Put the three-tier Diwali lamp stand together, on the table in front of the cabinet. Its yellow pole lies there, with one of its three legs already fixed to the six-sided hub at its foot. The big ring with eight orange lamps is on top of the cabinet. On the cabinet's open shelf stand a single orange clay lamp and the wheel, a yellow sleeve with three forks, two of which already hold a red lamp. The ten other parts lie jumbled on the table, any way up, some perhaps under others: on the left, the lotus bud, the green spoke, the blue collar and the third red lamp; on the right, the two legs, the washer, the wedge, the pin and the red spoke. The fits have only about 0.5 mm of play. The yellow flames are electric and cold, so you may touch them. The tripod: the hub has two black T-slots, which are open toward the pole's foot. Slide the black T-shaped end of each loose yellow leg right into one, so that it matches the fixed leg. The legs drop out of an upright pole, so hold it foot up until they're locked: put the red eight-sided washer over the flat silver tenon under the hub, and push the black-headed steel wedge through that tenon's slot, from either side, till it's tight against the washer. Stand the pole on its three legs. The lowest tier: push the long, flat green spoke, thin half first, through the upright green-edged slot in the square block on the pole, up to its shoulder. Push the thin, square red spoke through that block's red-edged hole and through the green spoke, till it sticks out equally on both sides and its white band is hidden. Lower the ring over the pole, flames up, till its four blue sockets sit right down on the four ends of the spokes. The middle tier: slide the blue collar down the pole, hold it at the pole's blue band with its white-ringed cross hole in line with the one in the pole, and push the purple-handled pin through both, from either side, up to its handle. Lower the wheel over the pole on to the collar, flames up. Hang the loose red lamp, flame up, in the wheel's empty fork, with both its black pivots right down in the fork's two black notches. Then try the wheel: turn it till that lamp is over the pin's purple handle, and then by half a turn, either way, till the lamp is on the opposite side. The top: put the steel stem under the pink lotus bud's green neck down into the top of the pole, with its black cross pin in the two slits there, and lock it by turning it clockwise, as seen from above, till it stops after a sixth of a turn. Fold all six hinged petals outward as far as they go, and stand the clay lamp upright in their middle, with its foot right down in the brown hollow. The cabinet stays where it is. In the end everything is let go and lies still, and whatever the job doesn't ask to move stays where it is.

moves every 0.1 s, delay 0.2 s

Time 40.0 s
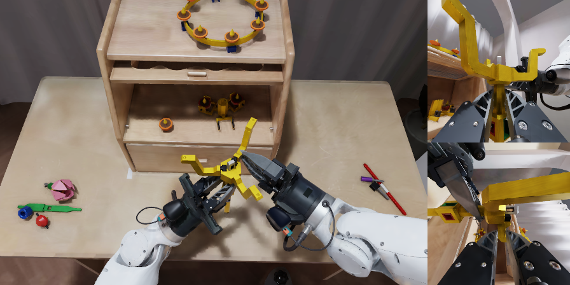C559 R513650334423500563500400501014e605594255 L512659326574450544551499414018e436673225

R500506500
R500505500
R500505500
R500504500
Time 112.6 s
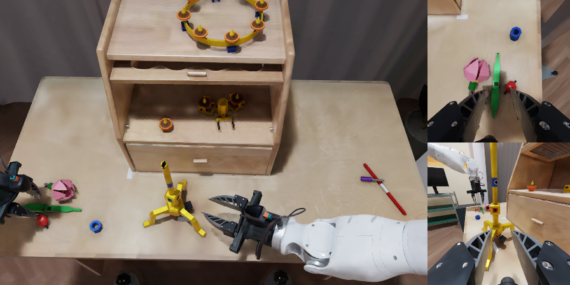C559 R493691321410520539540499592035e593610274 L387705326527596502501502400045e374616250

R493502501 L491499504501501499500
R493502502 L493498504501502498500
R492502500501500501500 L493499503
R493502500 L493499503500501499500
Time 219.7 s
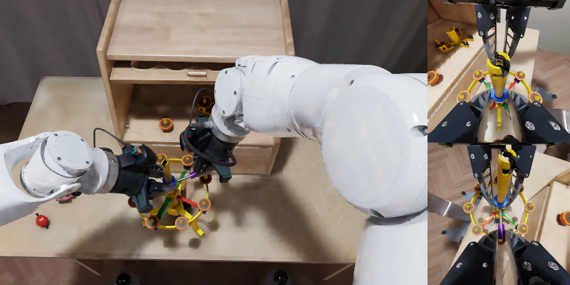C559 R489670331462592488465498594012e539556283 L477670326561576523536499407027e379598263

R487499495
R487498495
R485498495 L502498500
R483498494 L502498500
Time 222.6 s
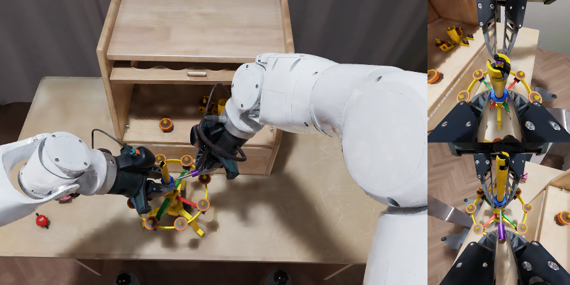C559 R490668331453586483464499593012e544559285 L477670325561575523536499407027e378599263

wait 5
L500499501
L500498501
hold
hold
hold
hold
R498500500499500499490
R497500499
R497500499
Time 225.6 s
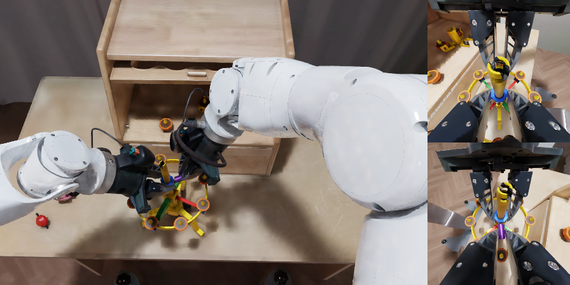C559 R481668328453587482464500593012e540558284 L477670325562575523536499407027e378598262

R498500499
R498500499
R498500499
R498500499
R498500499
R498500499
R498500499
R498500499500500500514 L500500499500500500514
R498500499500500500508 L500500499500500500508
L500500500500500500505
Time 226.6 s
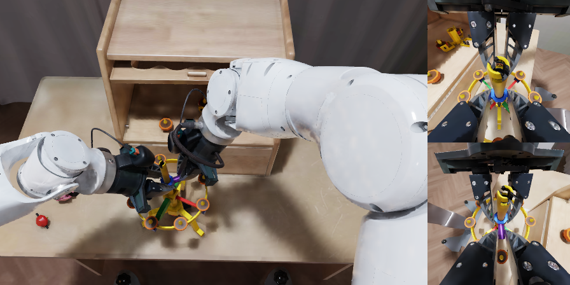C559 R481668328454587482465500594013e539558284 L477670325562575523536499407028e378598262

hold
hold
hold
hold
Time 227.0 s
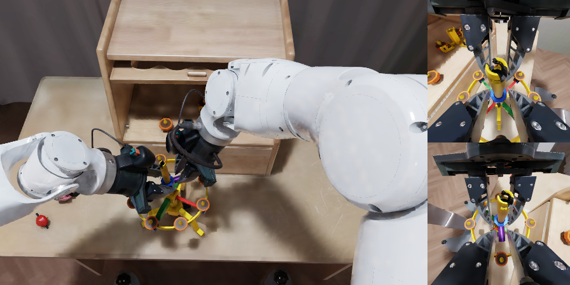C559 R480668327453587482464500593020e539558284 L477669325562575523536499407034e378598262

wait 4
R503495501 L496497498
R505491502 L493493497
R509483504 L489485495
R512477505 L485480493
R512480510502505502529 L481485495500495500516
R511487512502510504529 L480492496499490500516
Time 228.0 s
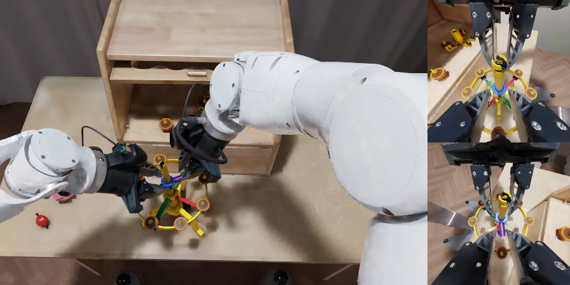C559 R483663328454587482464501593020e541556283 L473665324561576523536499407034e376598258

R510496512503514505516 L479500497498486501508
R508501514504516506500 L477504498498483501500
R508503512503517507500e526501495 L477507497497482501500
R509503513503517507500e527502496 L477509496497482501500
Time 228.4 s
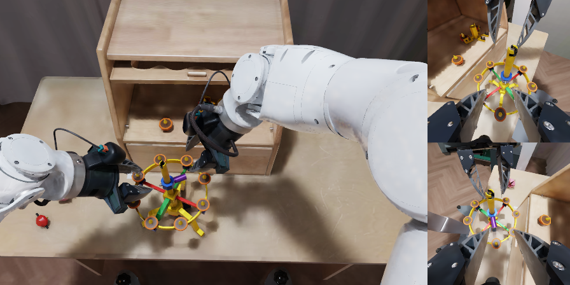C559 R487659334446584494480494598048e548553279 L463663323556577532552498415050e372598249

R506503511504517508500 L478508497497483501500
R506503512504517507500 L478509496497483502500
R508503511503517507500 L477509497497482502500
R508503512503517507500 L477509496496482501500
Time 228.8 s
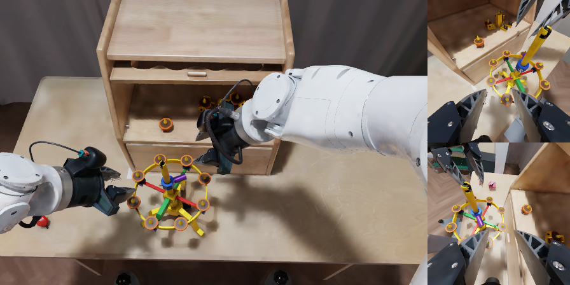C559 R490660341439578514507487599048e556554278 L452666323544579543574496433050e370600241

R507504512503516507500 L477508497497482501500
R507504512504516507500e518509500 L478509497497482501500
R507505511504517507500e518511501 L478509496497482501500
R505504510503517508500 L477509497497482501500
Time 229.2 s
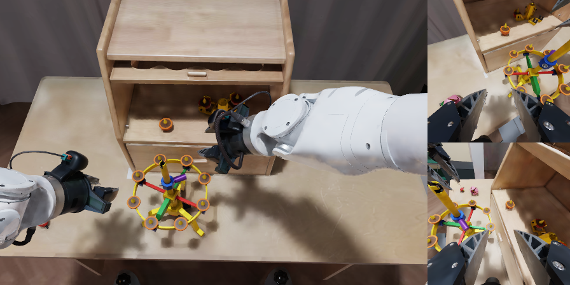C559 R494661347437570535533483593048e562555277 L442669323529582550590495457050e369601236

R504504511503516508500 L477509497497482501500
R506504512503517508500 L477509497497482501500
R506504511503517507500 L477509497497482501500
R505505511503516507500 L477509497497482501500
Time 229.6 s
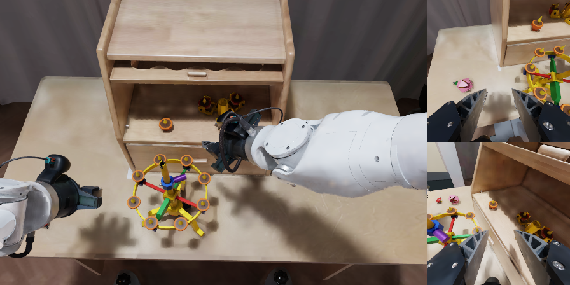C559 R498662355443559558561483577048e567560278 L430673322511585552599495487050e369602234

R504504512504516508500 L476509498497482502500
R505505512504517508500e504520511 L476509498497482502500
R505505511503517507500e503521512 L477509498497482501500
R504505510502515507500 L478509498497483501500
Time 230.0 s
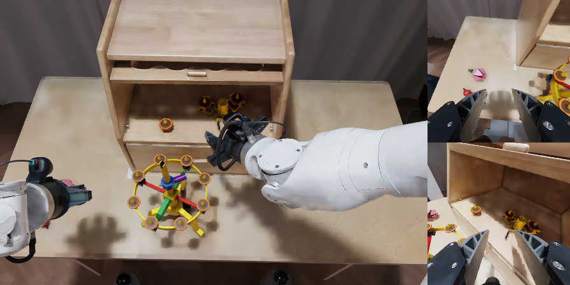C559 R501663360453550573578485560048e568564282 L421676321497587550599497512050e369602235

R501503506502508505500 L487506499498490501500
R502503508502510505500 L492504499499494501500
R505502511503513506500 L492504499499494500500
R500503507502509504500 L494504499499496500500
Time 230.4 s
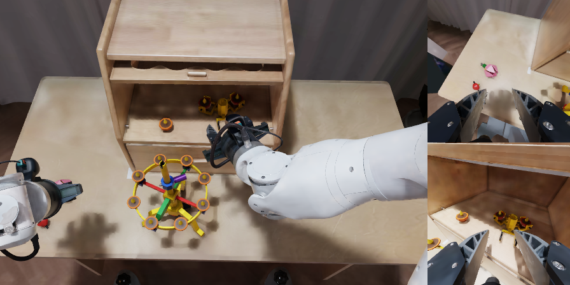C559 R503664364465544583590491543048e568571285 L413678321486588546595499531050e369602238

R501503506502508503500 L498502499
R501501507502508504500
R502503506501507504500
R502501506502507503500
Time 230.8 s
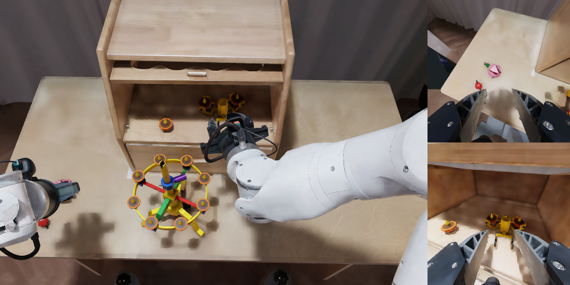C559 R505665368475539589596495529048e565575289 L411679321483588544593499536050e369602238

R501501504501505502500
R499501504501504503500e500510504
R502501506502506503500e500512504
R501502503501504502500
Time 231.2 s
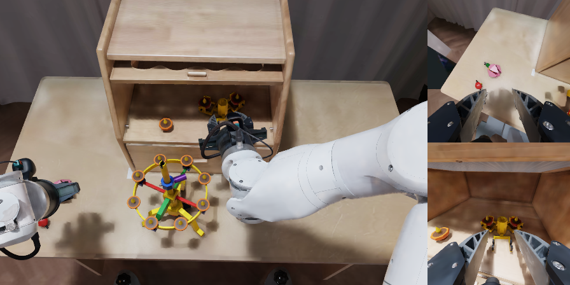C559 R506665370482536591598498520048e563578291 L411679321483588544593500536050e369602238

hold
hold
hold
hold
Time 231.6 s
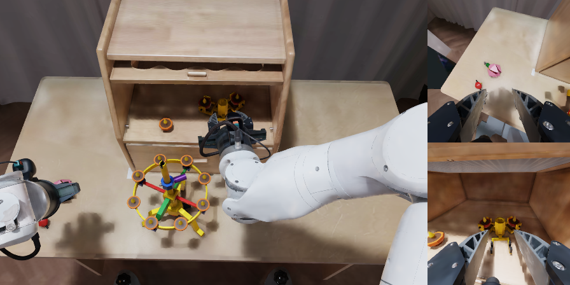C559 R507666371485535593599500516048e563580292 L411679321483588544593500536050e369602238

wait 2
R499501504500500500489
R499502508500500500489
R498504511500500500494
R497505512
R497505511
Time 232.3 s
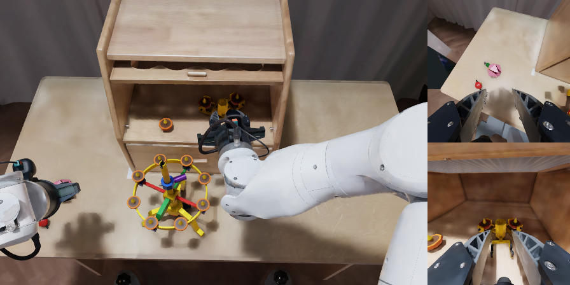C559 R506666374485534593599500516038e562581292 L411679321483588544593500536050e369602238

R499503506
R499502504
R499503505
R499503506e502508501
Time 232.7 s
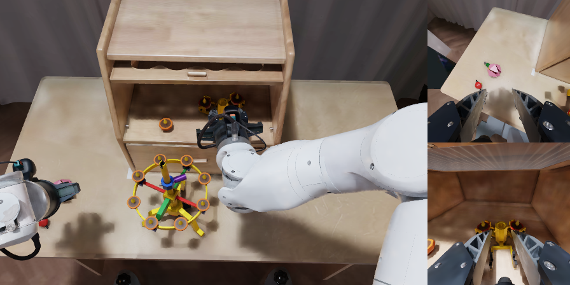C559 R506667377485534593599500515038e561584293 L411679321483588544593500536050e369602238

R499503506e502508501
R500503506
R500503506
R499502503
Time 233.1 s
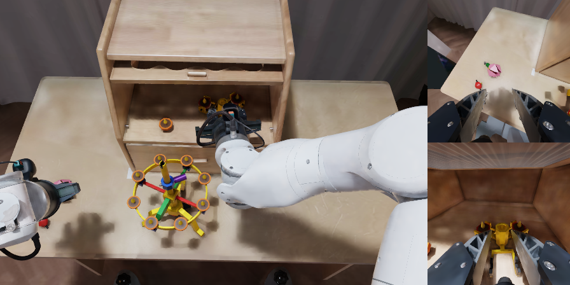C559 R505668380485534593599500516038e561586294 L411679321483588544593500536050e369602238

hold
hold
hold
R500501499500500500462
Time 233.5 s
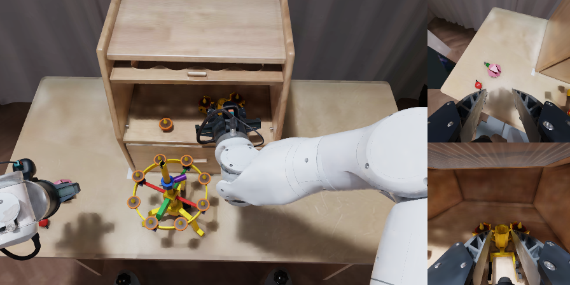C559 R505669381485534593599500516038e561586294 L411679321483588544593500536050e369602238

R500500499500500500462
R500500500500500500477
R500500500500500500477
R500500500500500500477
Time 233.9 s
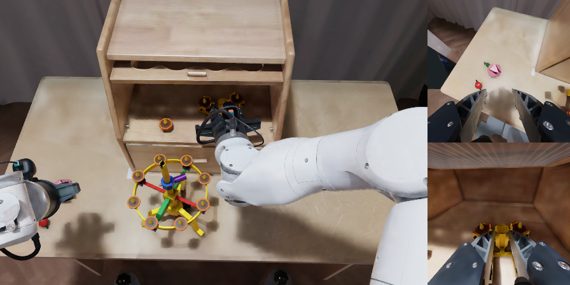C559 R505669381485534593599500516024e561586294 L411679321483588544593500536050e369602238

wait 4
R499495498
R498490496500498500490
R494479484500492500490
R490470474501487501490
R486467466501484501490
R484467463500482500490
